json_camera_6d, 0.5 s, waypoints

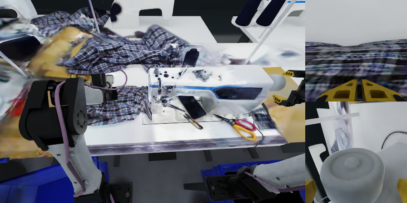R 578 -70 558, -16 -38 91, -3 92 38, 94. L -240 -55 730, -5 -18 98, 100 -2 5, 5. Camera 596, 3 -57 -82
{"right": {"position": [0.578, -0.070, 0.558], "rotation": [0.987, -0.032, 0.158, -0.032, 0.922, 0.385], "gripper": 0.094}, "left": {"position": [-0.240, -0.055, 0.730], "rotation": [-0.011, -0.984, -0.177, 0.999, -0.020, 0.047], "gripper": 0.005}}

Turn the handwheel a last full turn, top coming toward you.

{"right": {"position": [0.572, -0.074, 0.573], "rotation": [0.986, 0.011, 0.164, 0.003, 0.997, -0.083], "gripper": 0.094}, "left": {"position": [-0.238, -0.055, 0.732], "rotation": [-0.019, -0.983, -0.181, 0.998, -0.029, 0.049], "gripper": 0.005}}
